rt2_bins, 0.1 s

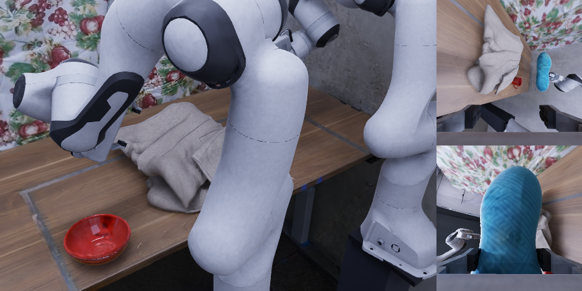R 556 -263 283, 13 90 -42, 22 -44 -87, 72. L 437 263 309, 8 -80 -59, 11 -58 80, 78. Camera -455 628 856, 69 -49 -54, -58 -82 0

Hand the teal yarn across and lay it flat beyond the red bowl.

0 126 134 129 129 129 127 151 129 123 129 127 127 127 2
